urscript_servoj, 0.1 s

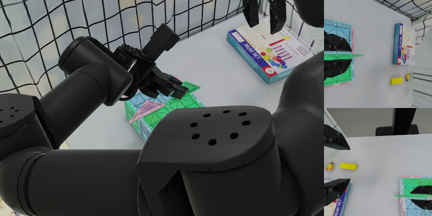R joints -115 -51 117 -112 -32 54 83, 382 -235 263, -34 0 -94, 94 0 -34, 65. L joints -67 36 -90 -93 41 25 -34, 440 -46 111, 0 -71 -71, -100 1 -1, 21. Camera -108 381 872, 53 -36 -77, -56 -83 0
servoj([-2.0132, -0.8823, 2.0412, -1.9460, -0.5567, 0.9503, 1.4563]) # right
rq_move(102) # right
servoj([-1.1731, 0.6274, -1.5629, -1.6259, 0.7224, 0.4412, -0.5848]) # left
rq_move(206) # left

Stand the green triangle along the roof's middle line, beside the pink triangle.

rq_move(100) # right
servoj([-1.1845, 0.6510, -1.5601, -1.6498, 0.7287, 0.4449, -0.5931]) # left
rq_move(202) # left
